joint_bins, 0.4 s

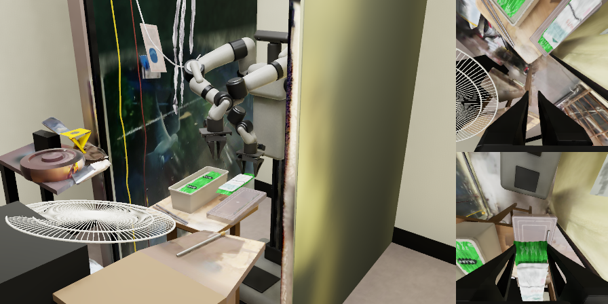R joints -74 17 -100 -111 -36 -5 -62, 240 79 106, 4 1 -100, -22 98 0, 54. L joints -92 28 -88 -56 12 -16 -74, 536 166 288, 0 1 -100, -83 56 0, 16. Camera 1645 1198 853, -71 -62 -34, -66 75 0

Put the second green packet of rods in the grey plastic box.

120 162 132 115 126 108 131 35 128 128 128 128 128 128 128 47
